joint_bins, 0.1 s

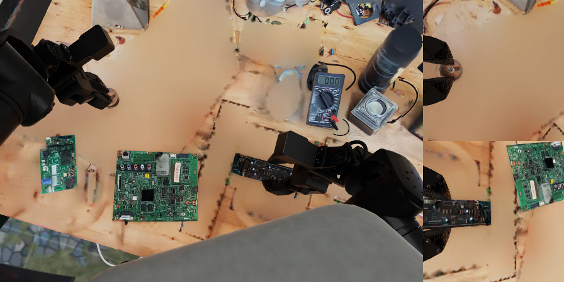R joints 2 -25 25 -98 25 30 55, 343 -117 13, 17 49 -86, 95 -31 0, 40. L joints -50 34 -68 -56 15 31 -45, 527 239 33, 15 -31 -94, -90 -44 0, 17. Camera 149 16 964, 27 -1 -96, -3 -100 0

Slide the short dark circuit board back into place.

122 130 129 132 128 129 130 0 128 131 129 120 129 133 128 45
